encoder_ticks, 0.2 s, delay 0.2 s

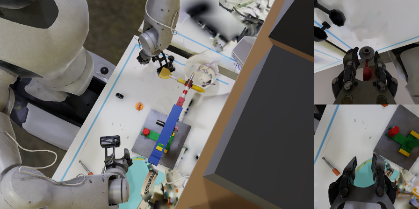R joints 25 -55 -71 -90 -61 -30 -31, 320 -197 80, -27 50 -82, 86 50 3, 42. L joints -24 -63 64 -114 -42 22 -29, 221 219 67, -22 5 -97, -46 -88 6, 43. Camera 508 -254 1199, -13 26 -96, 90 44 0
2329,1417,1239,1025,1353,1703,1696,42,1778,1330,2778,746,1574,2300,1716,43

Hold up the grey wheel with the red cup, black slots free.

2309,1382,1252,1006,1593,1606,1822,44,1771,1268,2775,734,1712,2256,1680,0
